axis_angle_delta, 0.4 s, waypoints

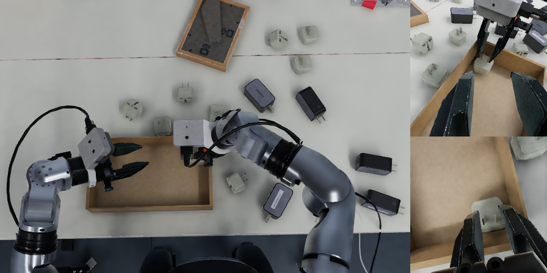R 312 23 46, 0 50 -87, 100 0 1, 20. L 280 128 126, 32 -87 -37, -90 -40 17, 33. Camera 54 11 917, 31 -1 -95, -2 -100 0

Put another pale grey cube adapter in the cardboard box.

right position: -0.6 -1.1 3.6; rotation: -0.38 -0.07 0.92 3.1; gripper: 2.0
left position: 1.9 -0.6 -1.3; rotation: 0.60 -0.41 -0.68 28.0; gripper: 3.2
